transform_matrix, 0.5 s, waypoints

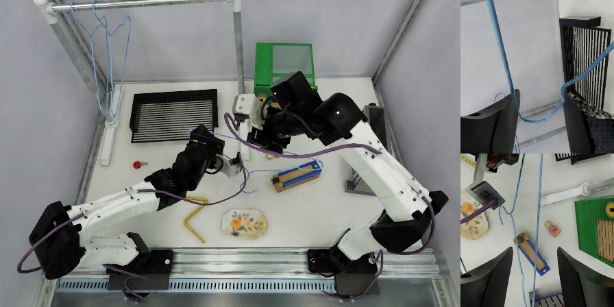R 245 -70 336, 35 57 -74, 94 -24 25, 50. L 320 101 236, 89 -31 -33, -30 14 -94, 51. Camera -174 -13 980, 50 4 -87, 0 -100 -4
right matrix: 0.034 0.937 0.347 0.245 0.785 -0.240 0.571 -0.070 0.619 0.253 -0.744 0.336; gripper: 0.050
left matrix: -0.334 -0.302 0.893 0.320 -0.942 0.139 -0.305 0.101 -0.031 -0.943 -0.331 0.236; gripper: 0.051

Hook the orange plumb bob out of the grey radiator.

right matrix: 0.033 0.937 0.348 0.245 0.784 -0.240 0.572 -0.070 0.619 0.254 -0.743 0.336
left matrix: -0.319 -0.115 0.941 0.307 -0.948 0.043 -0.316 0.113 -0.004 -0.992 -0.123 0.264; gripper: 0.011
